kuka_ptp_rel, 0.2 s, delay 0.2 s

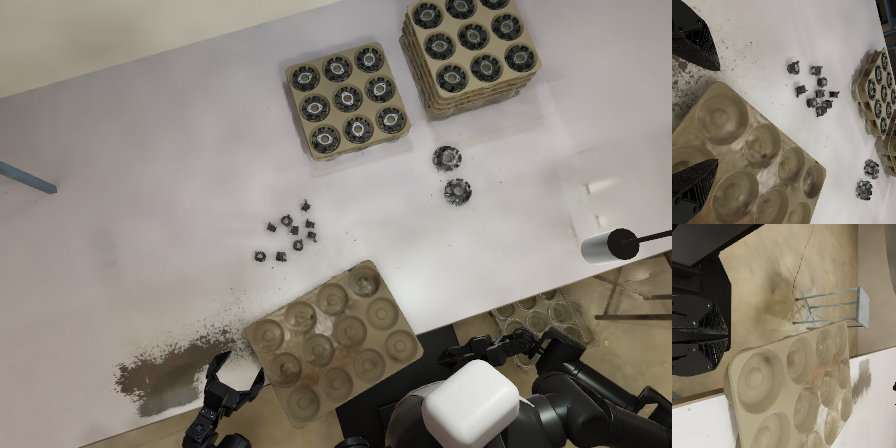R joints 56 -47 -2 -134 3 -5 52, 100 -88 63, 0 84 -55, 100 1 0, 3. L joints 33 27 53 -124 3 32 -84, 291 436 159, 53 -52 -67, -70 -71 0, 92. Camera 334 166 1464, 18 -6 -98, -31 -95 0

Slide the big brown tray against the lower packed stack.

R: GRIP(1.5)
L: PTP_REL {A1 0.68, A2 6.87, A3 -3.65, A4 5.49, A5 2.93, A6 -6.16, A7 0.90}
